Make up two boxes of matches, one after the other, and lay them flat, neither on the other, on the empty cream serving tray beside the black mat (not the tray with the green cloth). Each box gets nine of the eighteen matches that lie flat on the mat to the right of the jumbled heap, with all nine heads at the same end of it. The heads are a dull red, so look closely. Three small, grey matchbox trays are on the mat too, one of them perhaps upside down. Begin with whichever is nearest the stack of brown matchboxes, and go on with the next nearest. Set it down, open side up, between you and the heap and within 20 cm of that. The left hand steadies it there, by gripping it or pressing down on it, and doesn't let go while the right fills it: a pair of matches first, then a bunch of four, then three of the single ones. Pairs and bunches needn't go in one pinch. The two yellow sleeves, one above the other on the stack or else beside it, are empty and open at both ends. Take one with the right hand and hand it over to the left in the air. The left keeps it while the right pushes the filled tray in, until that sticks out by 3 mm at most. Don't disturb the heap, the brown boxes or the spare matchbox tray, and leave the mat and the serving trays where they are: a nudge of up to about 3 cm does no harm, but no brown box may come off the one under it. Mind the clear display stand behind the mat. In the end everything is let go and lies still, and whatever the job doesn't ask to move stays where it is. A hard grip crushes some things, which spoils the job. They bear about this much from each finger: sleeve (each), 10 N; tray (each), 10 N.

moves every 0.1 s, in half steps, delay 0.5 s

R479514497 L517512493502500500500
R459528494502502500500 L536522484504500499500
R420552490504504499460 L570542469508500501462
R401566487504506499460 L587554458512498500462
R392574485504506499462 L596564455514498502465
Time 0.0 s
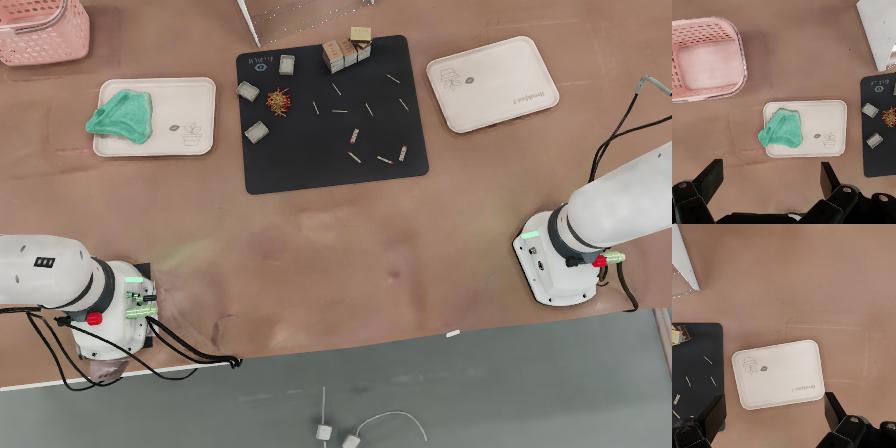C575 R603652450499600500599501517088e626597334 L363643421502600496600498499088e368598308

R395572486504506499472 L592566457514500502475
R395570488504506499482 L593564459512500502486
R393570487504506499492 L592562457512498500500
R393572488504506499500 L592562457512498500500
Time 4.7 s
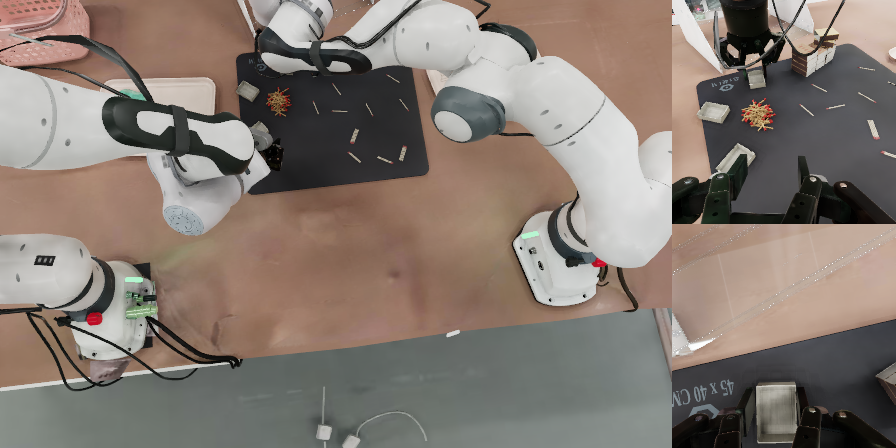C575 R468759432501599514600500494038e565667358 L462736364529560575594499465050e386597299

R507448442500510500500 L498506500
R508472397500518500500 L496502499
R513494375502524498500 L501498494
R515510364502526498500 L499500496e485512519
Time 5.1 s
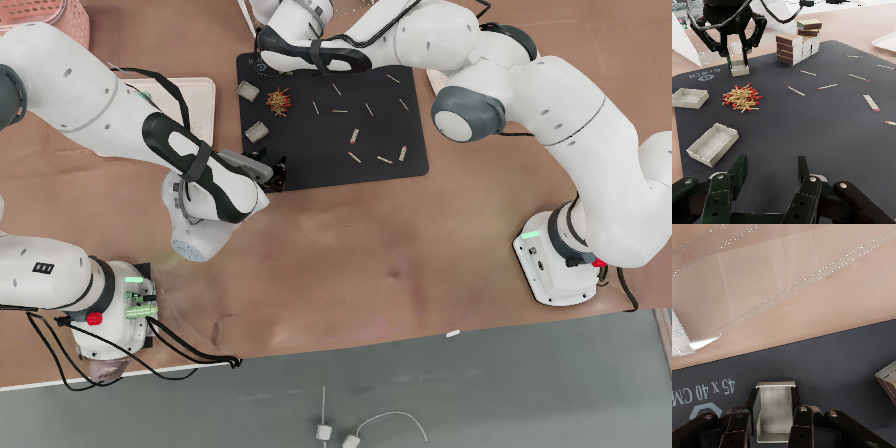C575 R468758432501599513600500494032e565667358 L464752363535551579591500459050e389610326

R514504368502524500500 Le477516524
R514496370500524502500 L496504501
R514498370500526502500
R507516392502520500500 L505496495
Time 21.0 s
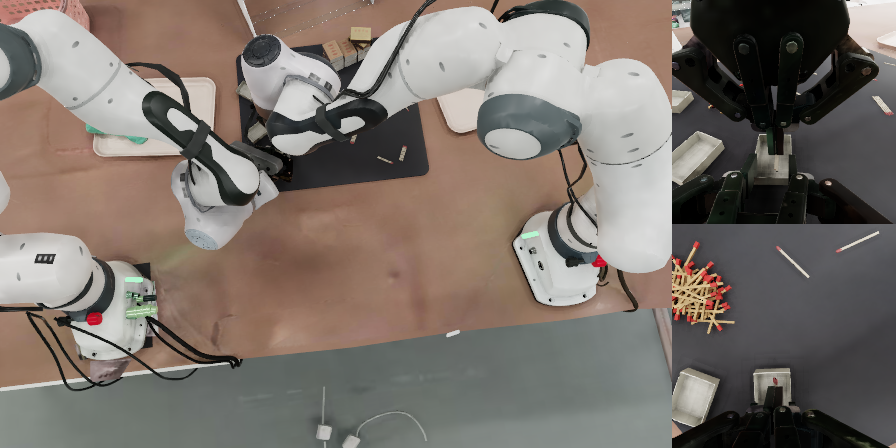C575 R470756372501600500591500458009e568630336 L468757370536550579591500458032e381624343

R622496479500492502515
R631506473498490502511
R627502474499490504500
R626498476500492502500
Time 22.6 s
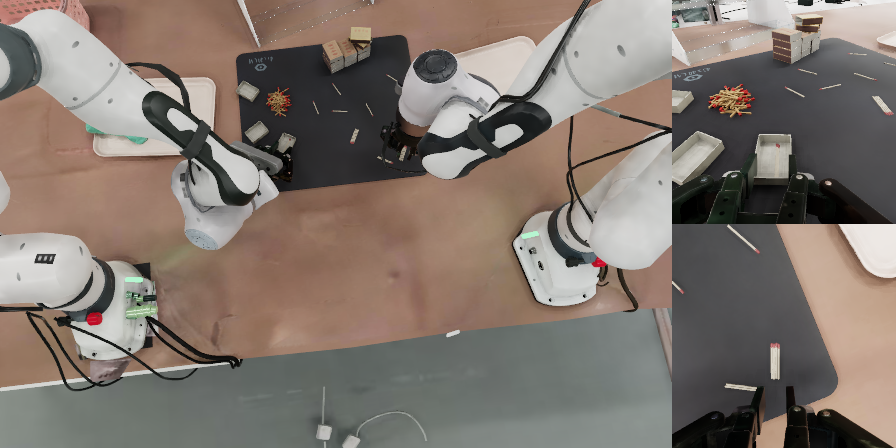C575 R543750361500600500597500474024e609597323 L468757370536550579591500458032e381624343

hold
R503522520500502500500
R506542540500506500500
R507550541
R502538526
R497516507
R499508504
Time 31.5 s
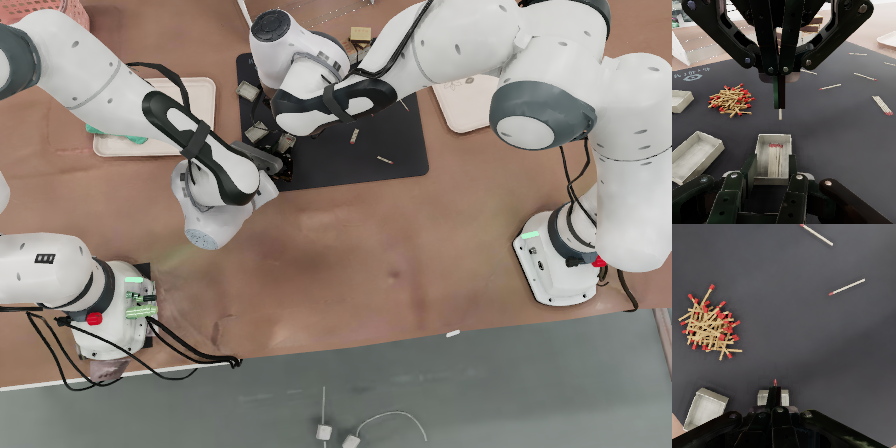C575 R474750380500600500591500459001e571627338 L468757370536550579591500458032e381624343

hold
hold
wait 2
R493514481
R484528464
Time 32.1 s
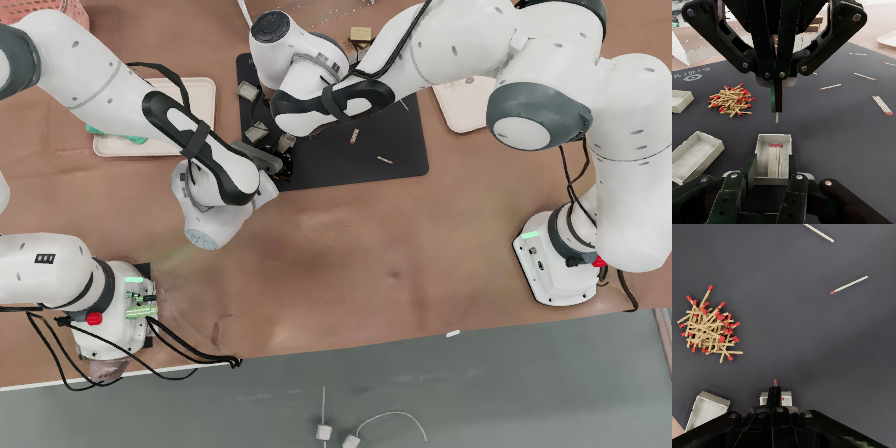C575 R474750380500600500591500458001e571627338 L468757370536550579591500458032e381624343

R480532461
R482526473
R491510493
R496504499
R498502502500500500514
R498502502500500500506
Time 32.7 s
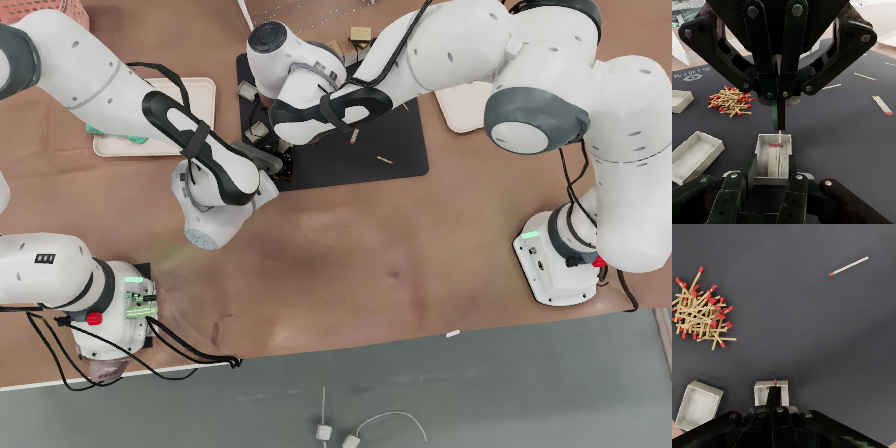C575 R472753375500600500591500458001e569628337 L468757370536550579591500458032e381624343

R501486506
R504470512500498500495
R530460536500478500500
R553462554500458500500
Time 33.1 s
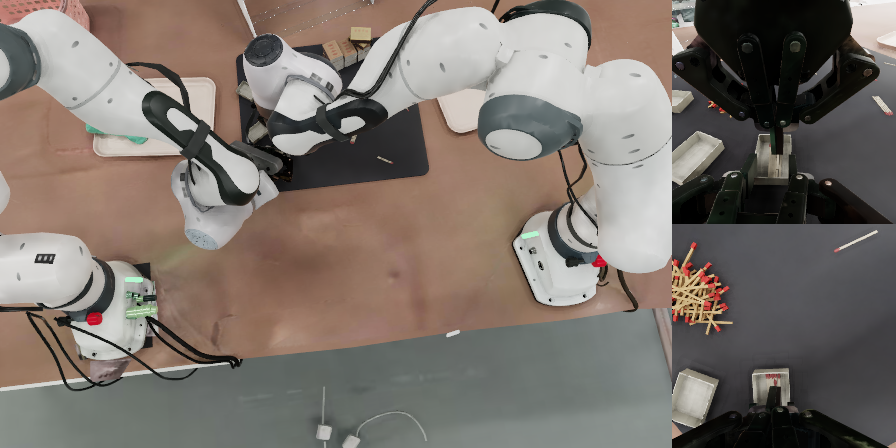C575 R470756372500600500590500457002e568630336 L468757370536550579591500458032e381624343

R579482579500440500507
R587496588500426500507
R591504591500422502505
R592502593498422502500
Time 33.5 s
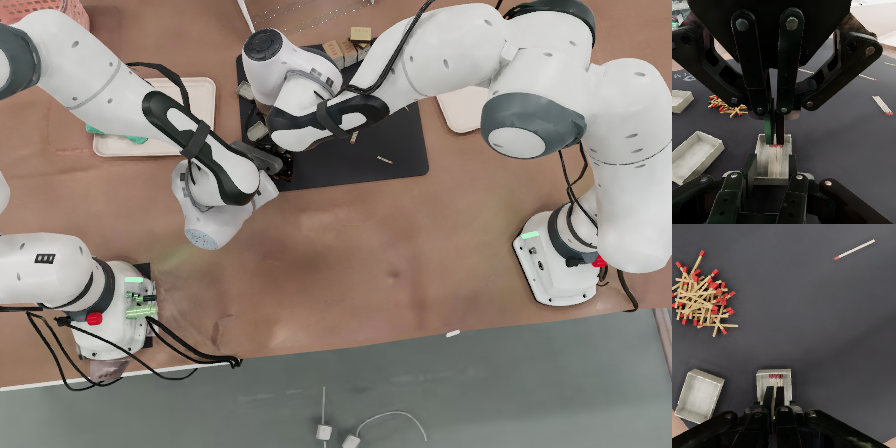C575 R471752374500600500592500461006e570628337 L468757370536550579591500458032e381624343

R583502580498430500500
R571508568500440500500
R536516535500464502500
R512518512500486502500
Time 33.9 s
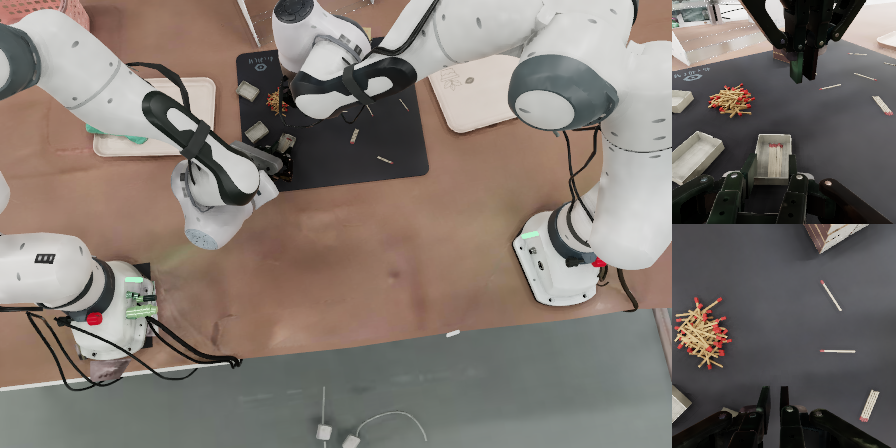C575 R487748391501600500600499507014e578622343 L468757370536550579591500458032e381624343

R498510498
R498504500
hold
hold
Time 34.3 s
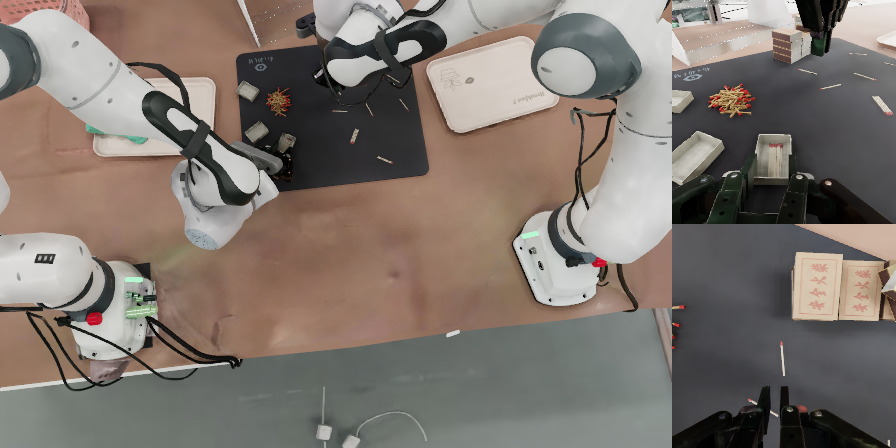C575 R503750407501600500586500551014e586620351 L468757370536550579591500458032e381624343

hold
hold
R489520518
R477542532
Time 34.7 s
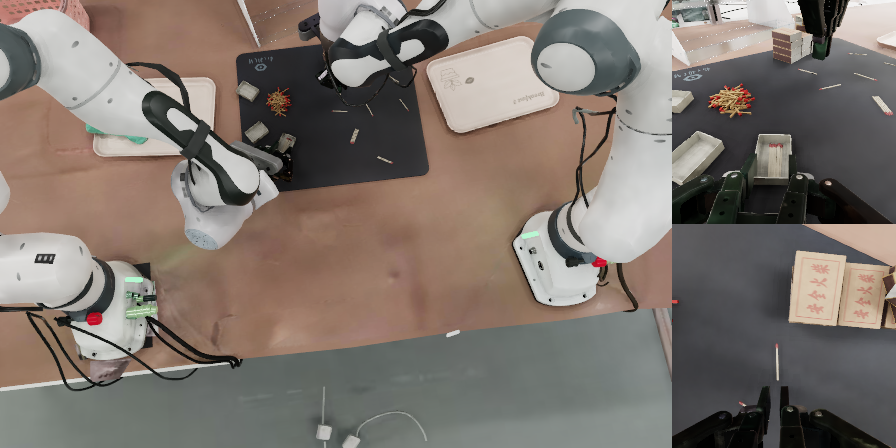C575 R504751407500600500584500555014e587621352 L468757370536550579591500458032e381624343

R475550534
R483538523
R493512507
R498506500
R500506500
R500504502
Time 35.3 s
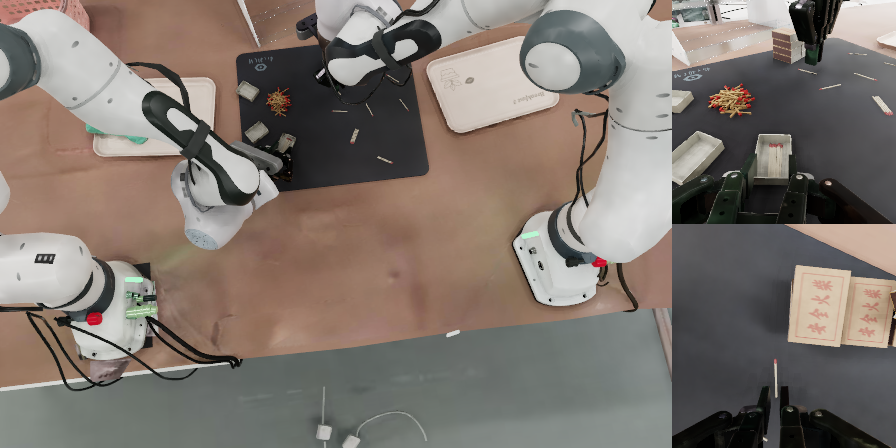C575 R502757411500600500584500555014e585624354 L468757370536550579591500458032e381624343

R498502502500500500486
R498502502500500500486
R500484502500500500489
R500466500
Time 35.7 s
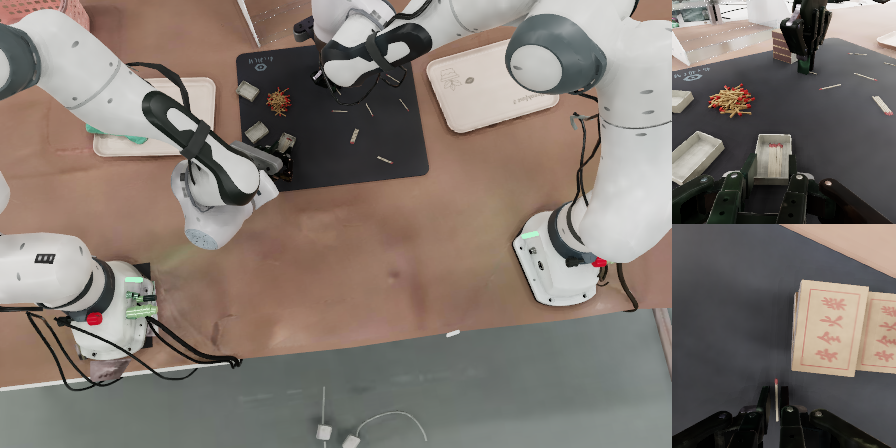C575 R500760413500600500584500555014e582628357 L468757370536550579591500458032e381624343

R487442482500514500500
R476436463498530500500
R449460431500556498500
R431484412500576498500
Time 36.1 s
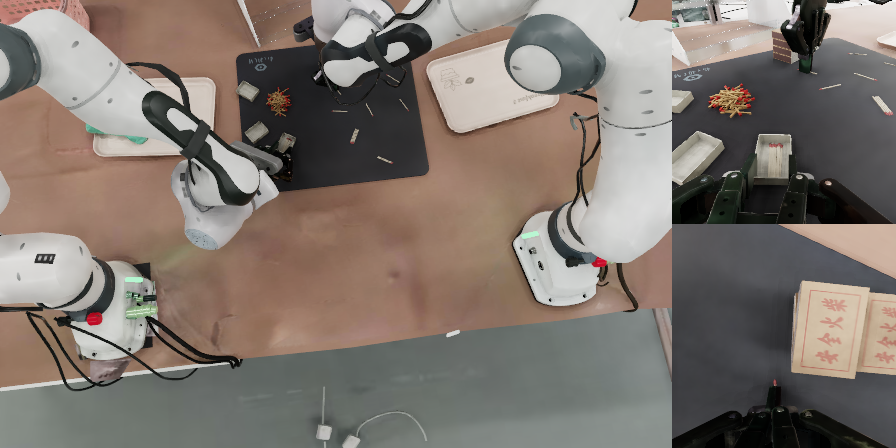C575 R500760413500600500584500555001e582628356 L468757370536550579591500458032e381624343

R416500402500582498500
R416496406500584500500
R429496424500574500500
R436502429500564498500
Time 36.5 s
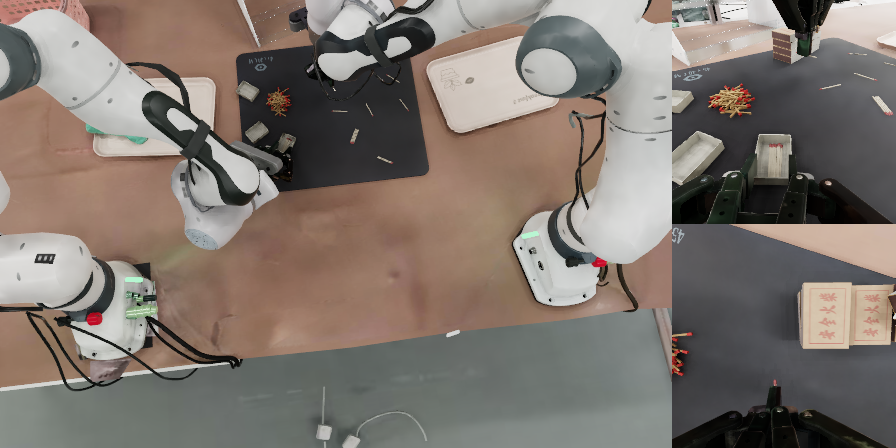C575 R496749409499600500592501539001e582624352 L468757370536550579591500458032e381624343

R459510458500538498500
R479512483500514498500
R496508503
hold
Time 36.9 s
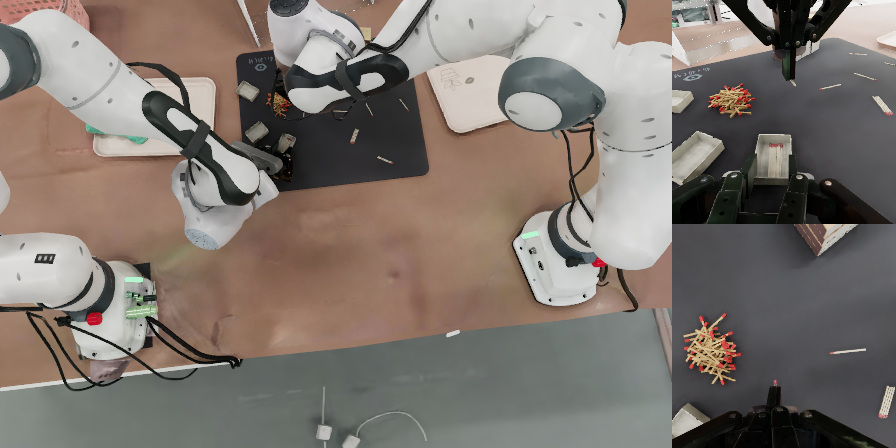C575 R479748389500600500598500480001e575626343 L468757370536550579591500458032e381624343

R497498496
R499498496
hold
hold
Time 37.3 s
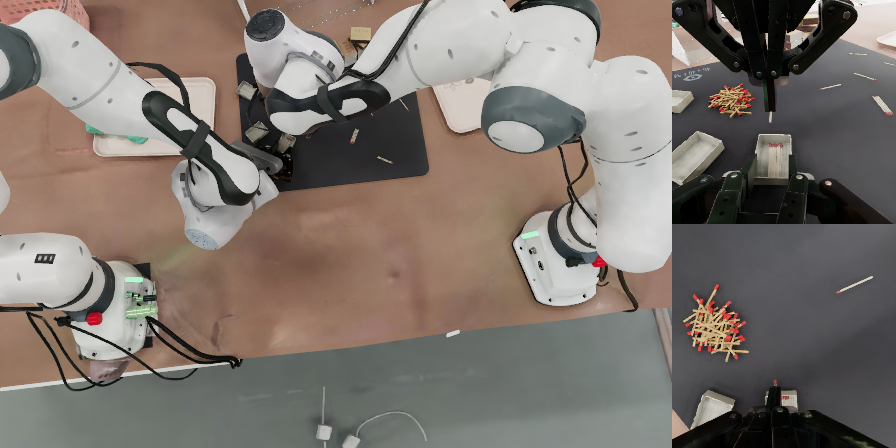C575 R472750381501600500591499458001e569629338 L468757370536550579591500458032e381624343

hold
hold
hold
hold
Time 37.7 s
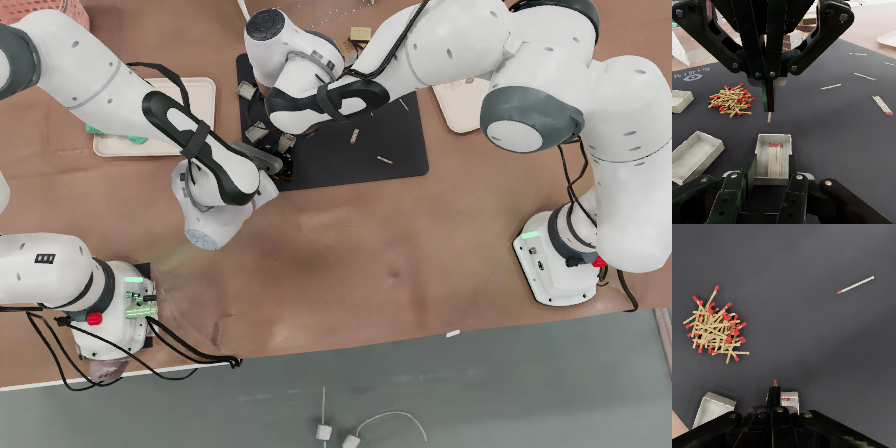C575 R472750381501600500591499458001e569629338 L468757370536550579591500458032e381624343

R491514481
R484528464
R480534461
R482526473
R493510491
R496504499
R498504500502500502514
R498502500502500502506
R503488506
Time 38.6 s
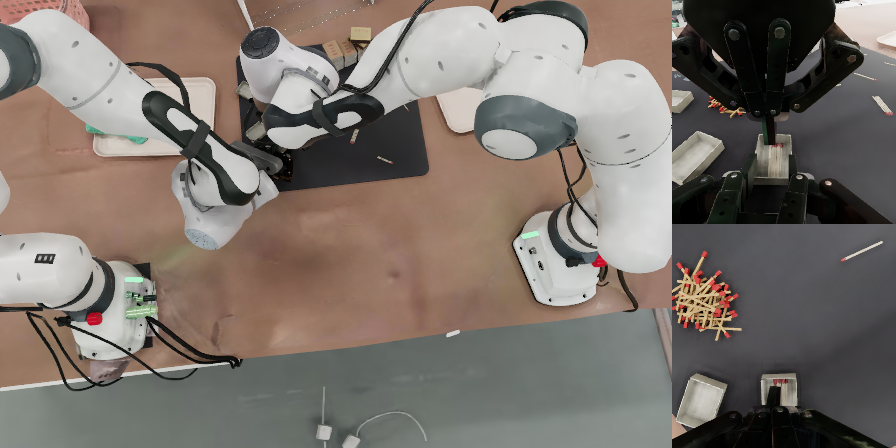C575 R469755374501600499591499458001e567631337 L468757370536550579591500458032e381624343

R506470509502500500495
R533460527502486500500
R559462539500472500500
R592482556500456500508
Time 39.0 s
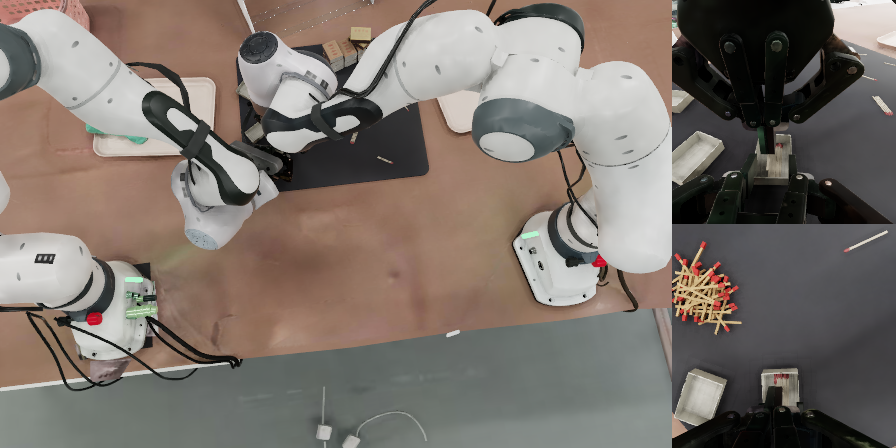C575 R468756373500600499591499458007e567631336 L468757370536550579591500458032e381624343

R605498560500444500508
R611506560500442502505
R609502560500444502500
R611498562500444502500
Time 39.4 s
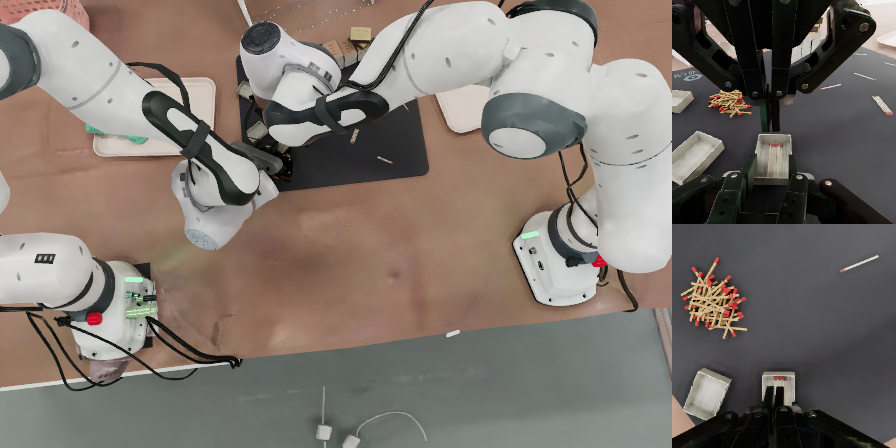C575 R472750376500600500594500465006e570627337 L468757370536550579591500458032e381624343

R611500560500442500500
R609502562500442502500
R609500562500444502500
R609500560500444502500
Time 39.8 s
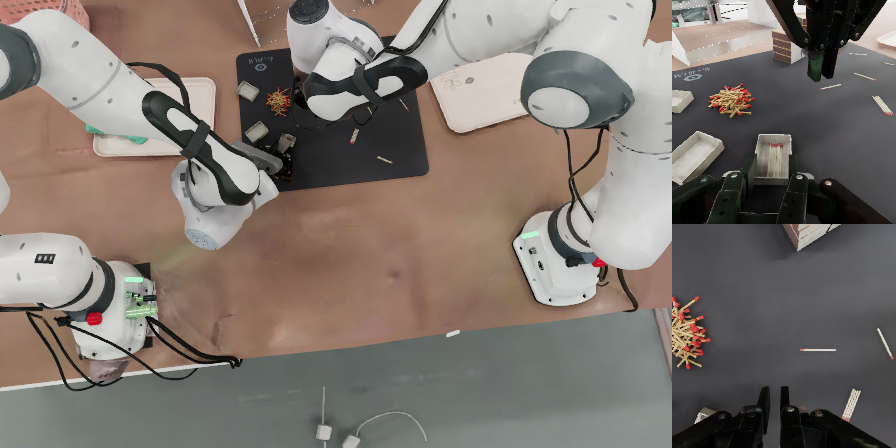C575 R494748389501600500600499504015e581618342 L468757370536550579591500458032e381624343

R609500560500442500500
R593506552500448500500
R580512546500456502500
R542516524500476502500
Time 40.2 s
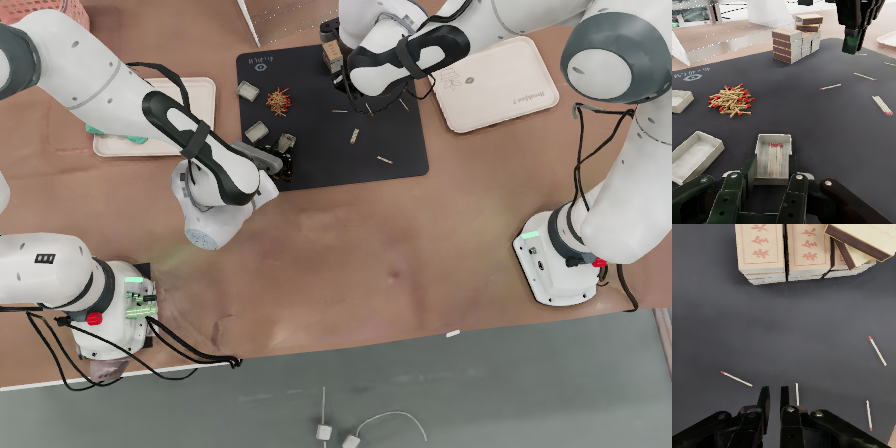C575 R517748403501600500589500546015e593612346 L468757370536550579591500458032e381624343

R516516510500492502500
R494510499
R496506501
R501502504
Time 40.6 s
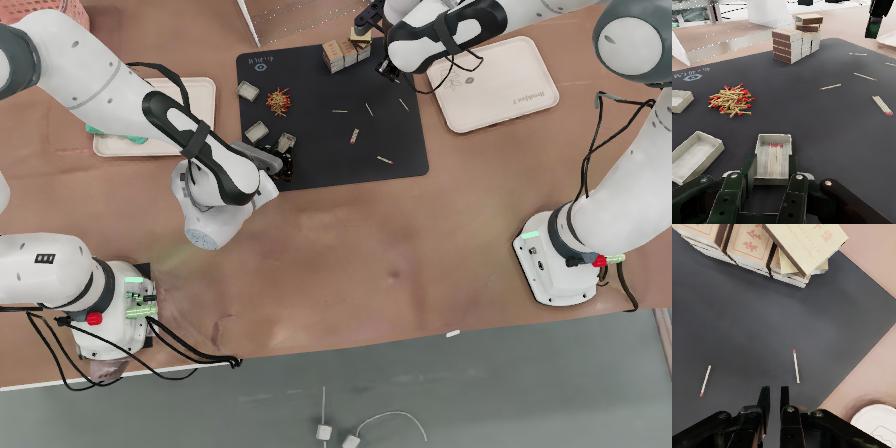C575 R539749415501600499564500577015e602609349 L468757370536550579591500458032e381624343

hold
hold
hold
R484522513
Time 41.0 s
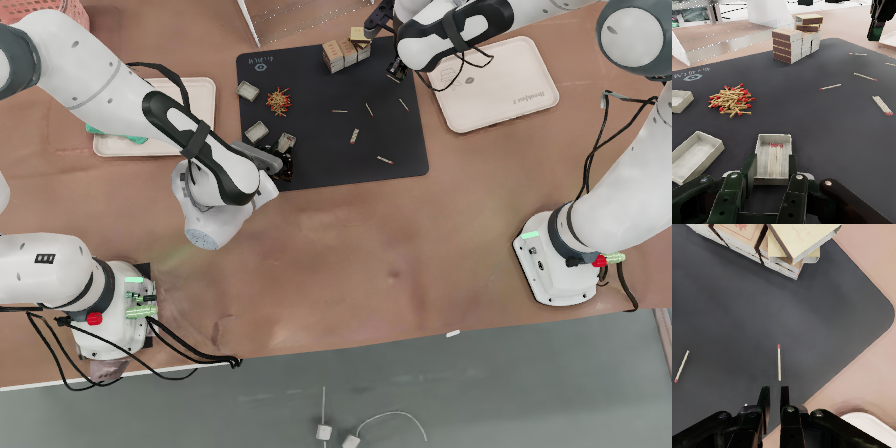C575 R542751416500600499558501581015e604610351 L468757370536550579591500458032e381624343

R469544523502502500500
R470550525
R480536517
R495510507
R498506502
R500506500
R500504502
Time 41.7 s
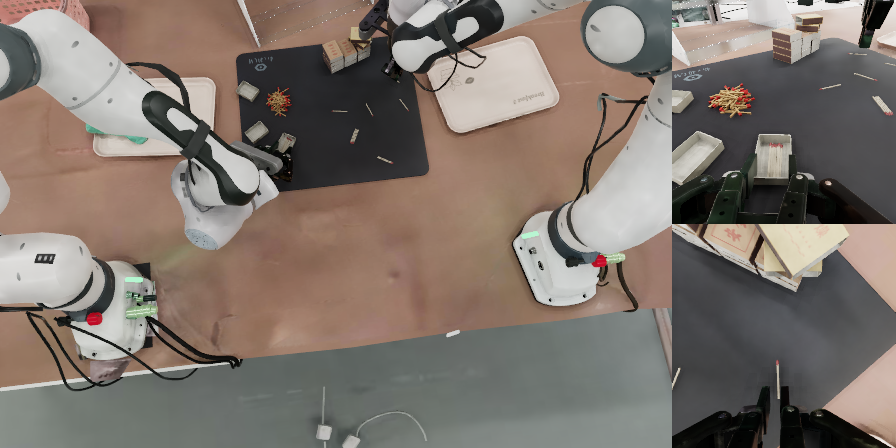C575 R539757419500600500558500581015e601613354 L468757370536550579591500458032e381624343

R500504502500500500485
R500502502500500500485
R500482502500500498489
R503462504
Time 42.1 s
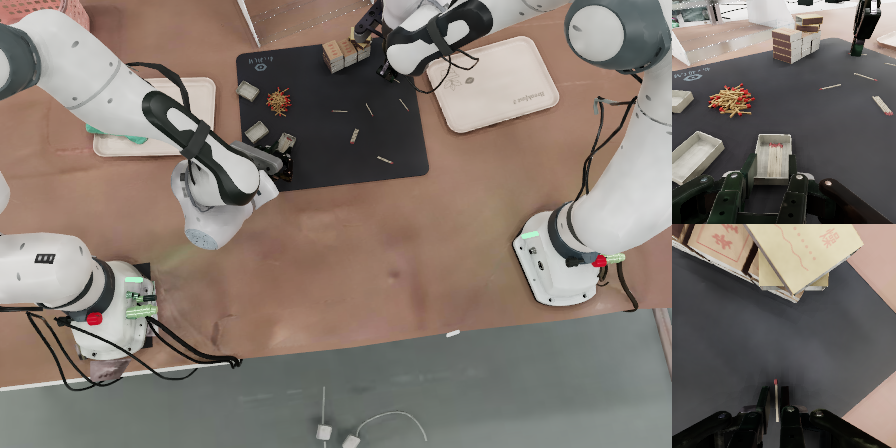C575 R537760421500600500559500581015e599616357 L468757370536550579591500458032e381624343

R477440483500514500500
R456434464498528500500
R417462438498548500500
R396486429498562498500
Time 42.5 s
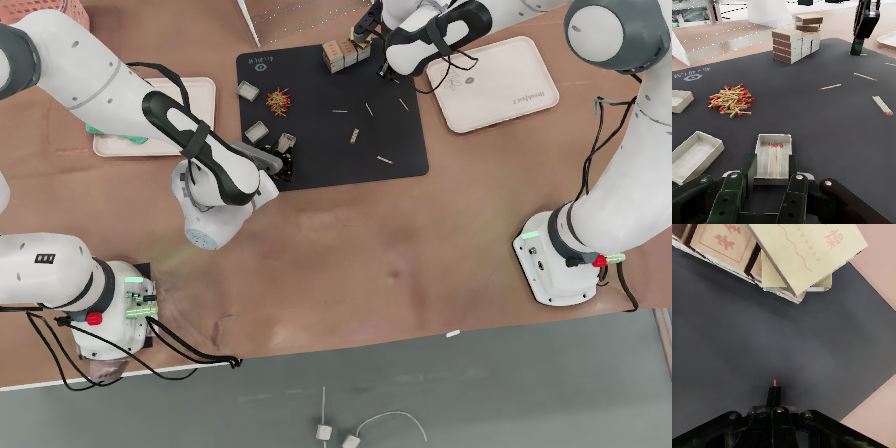C575 R537760420500600500558500581001e599616357 L468757370536550579591500458032e381624343

R385500425500566498500
R387496427500568498500
R390490430500568500500
R388492429500568500500
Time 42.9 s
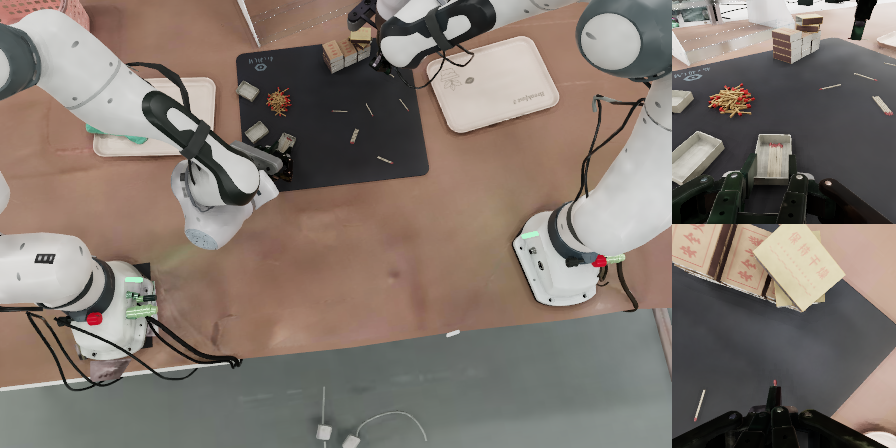C575 R531750417500600500571500571001e598613352 L468757370536550579591500458032e381624343

R387494427500568500500
R388494429498568498500
R397496435498562498500
R404500442498554498500
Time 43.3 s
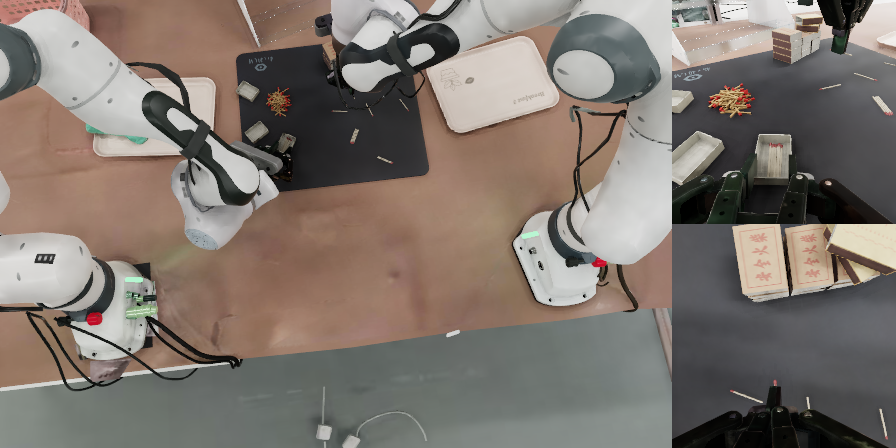C575 R510749404500600500594500534001e589615347 L468757370536550579591500458032e381624343

R441508463500532500500
R471510480500512500500
R498504498
R498496498
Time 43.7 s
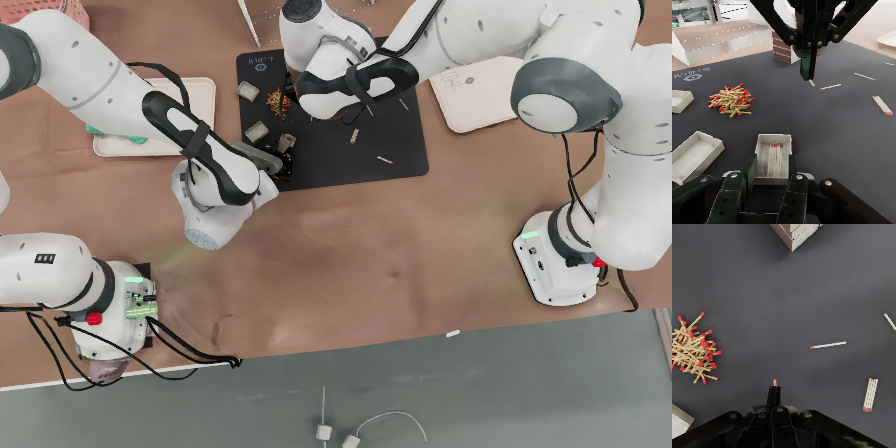C575 R484748387500600500597500477001e577622340 L468757370536550579591500458032e381624343

R499494492
R499494492
R499496494
R499496494
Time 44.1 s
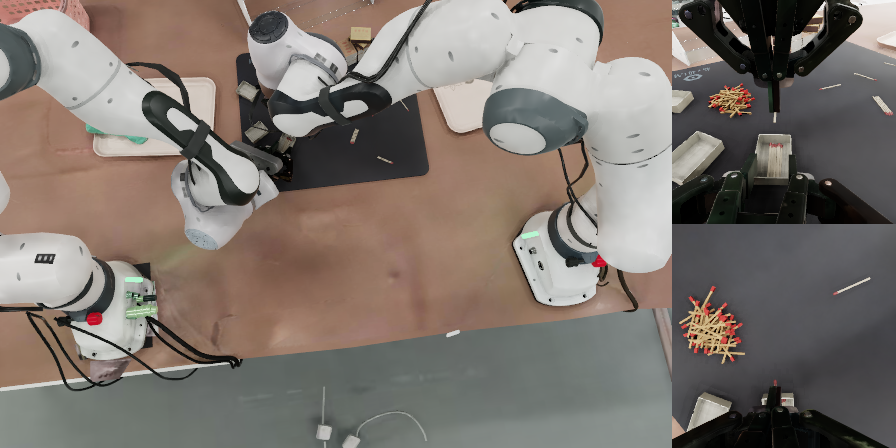C575 R473751381500600501591500458001e570628337 L468757370536550579591500458032e381624343

R501496494
R501496496
hold
hold
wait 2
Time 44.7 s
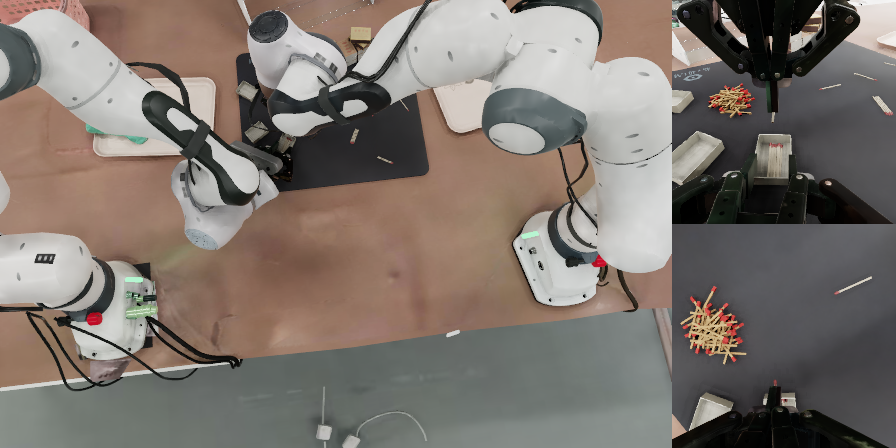C575 R473750381500600501591500458001e570628337 L468757370536550579591500458032e381624343

R491514483
R482528464
R478534461
R481526471
R493510491
R496502499
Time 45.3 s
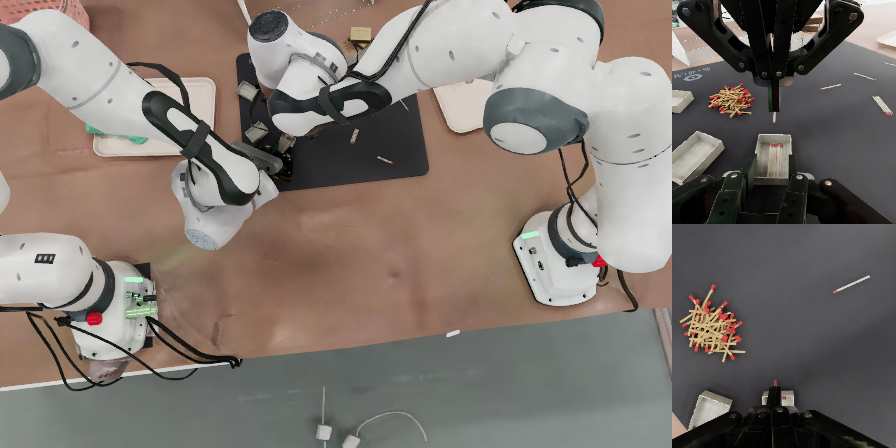C575 R473750380500600500591500458001e570628337 L468757370536550579591500458032e381624343

R498500502500500500514
R498500502500500500506
R501486506
R504470510502498500495
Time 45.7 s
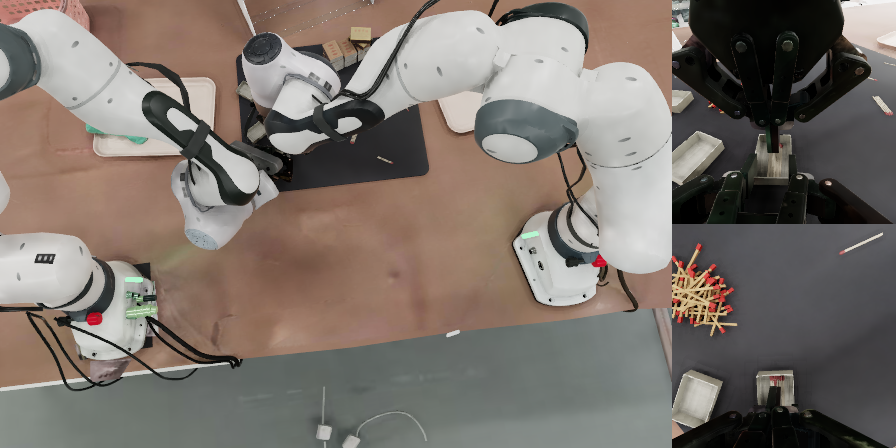C575 R470756373500600500591500458001e567631335 L468757370536550579591500458032e381624343

R526452534504478501500
R546448560509458505500
R571462588513438508540
R578474595516422510540
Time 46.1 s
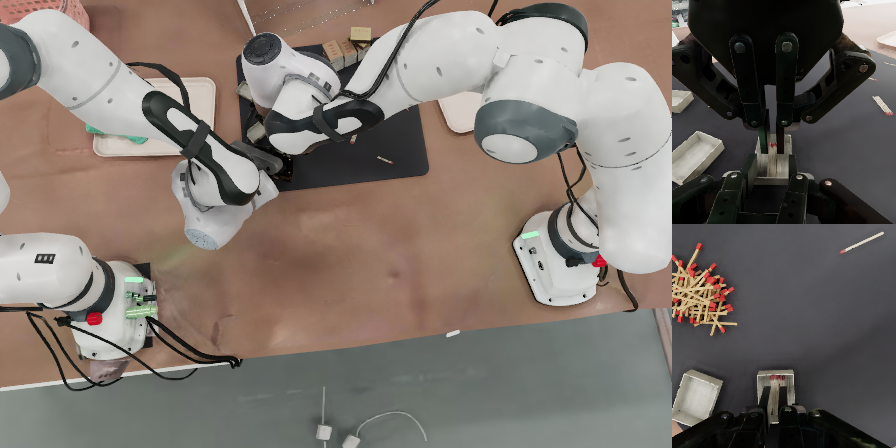C575 R469755373500600500591500458009e567630335 L468757370536550579591500458032e381624343

R580480597516418512538
R578476599516418512529
R577476593516422512519
R547486551507454507510
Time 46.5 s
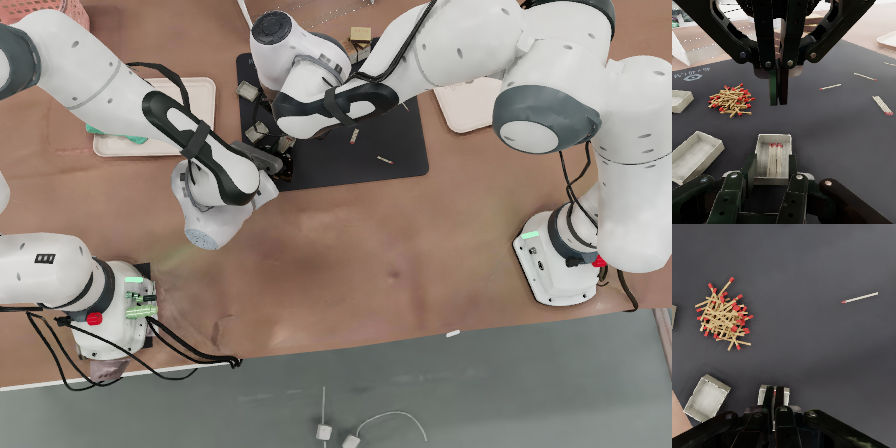C575 R475746382498600504598503480008e573624337 L468757370536550579591500458032e381624343

R540488548507456507500
R521490529507464503500
R548484559507458507500
R534488539507462505500
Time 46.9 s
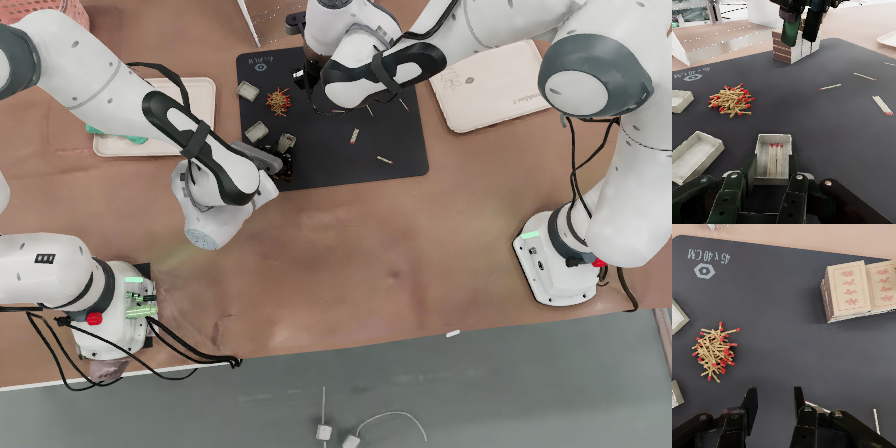C575 R492741404485598511591509540042e586615344 L468757370536550579591500458032e381624343

R543484554507456509500
R534490539507462505500
R545486554507456507500
R530490538507462505500
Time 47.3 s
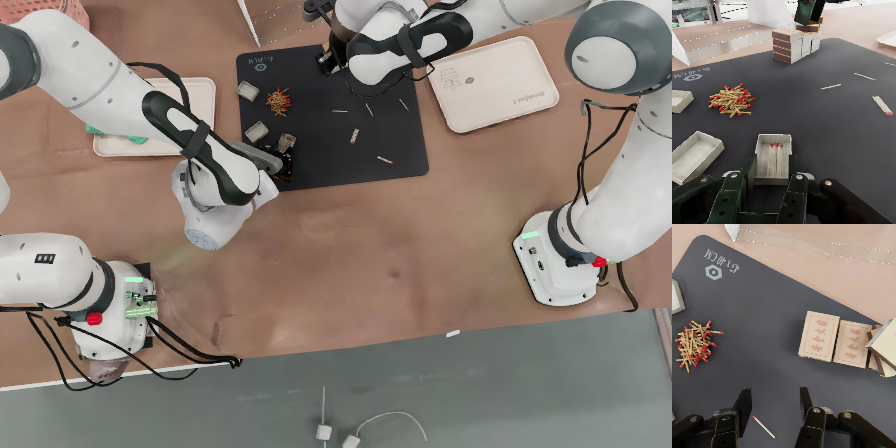C575 R500739414478597511574509567048e595613349 L468757370536550579591500458032e381624343

R541486554507454507500
R531490540507460505500
R532494550505464507500
R528502552507456507500
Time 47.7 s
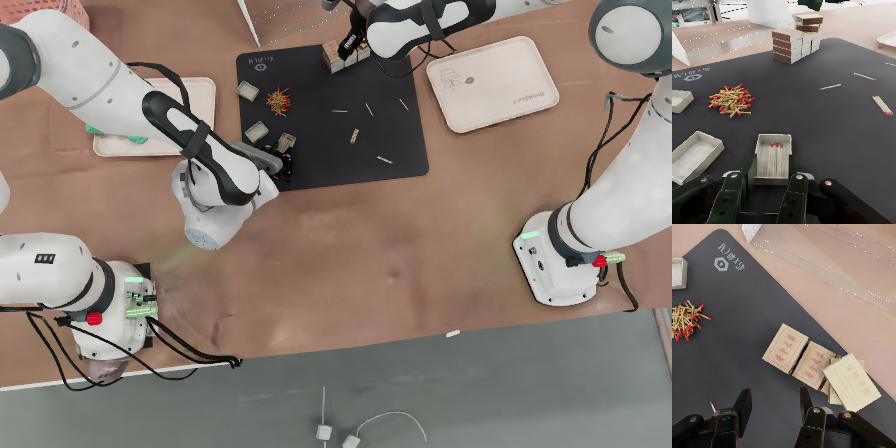C575 R509736425471595509549507587048e603612354 L468757370536550579591500458032e381624343

R512510539505472505500
R501514522500492502500
R485510494
R491502497
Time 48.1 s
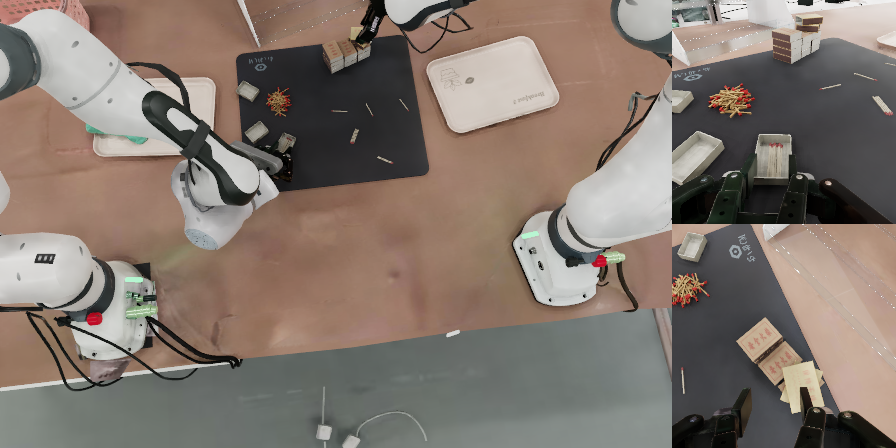C575 R516733434466594505524503597048e610613359 L468757370536550579591500458032e381624343

R507500507
R505500503
hold
hold
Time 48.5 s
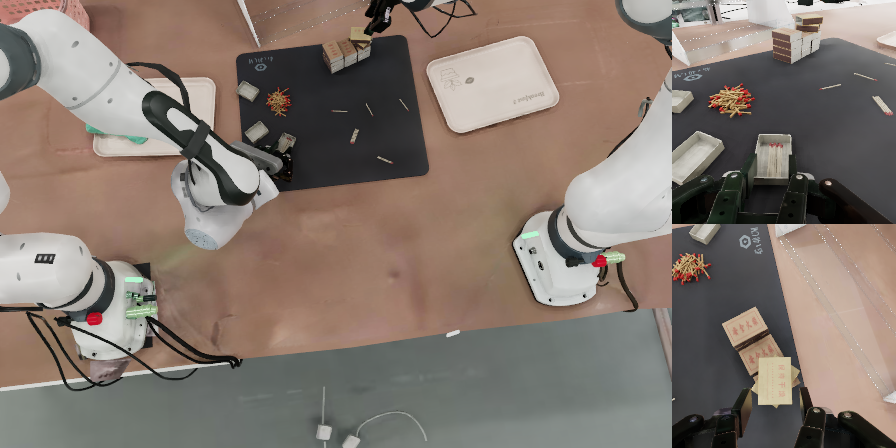C575 R519735441462593501504500600048e615617366 L468757370536550579591500458032e381624343

hold
hold
hold
hold
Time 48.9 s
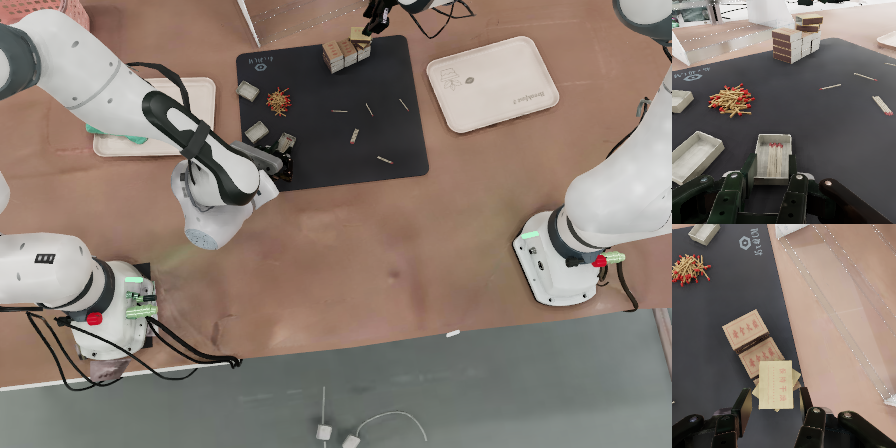C575 R519735441462593502505500600048e614617365 L468757370536550579591500458032e381624343

R502520500
R504538497
R500546500
R496536501
R498518500
R498510502
R498506502500500500490
